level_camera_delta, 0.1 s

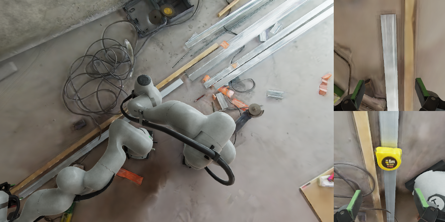R -184 1139 231, -21 97 -15, 61 1 -79, 91. L -921 1130 -326, -8 99 -6, -60 0 80, 90. Camera 1303, 0 99 16, 100 0 0

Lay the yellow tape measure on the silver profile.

R503502498498502499501 L500500500500500500501
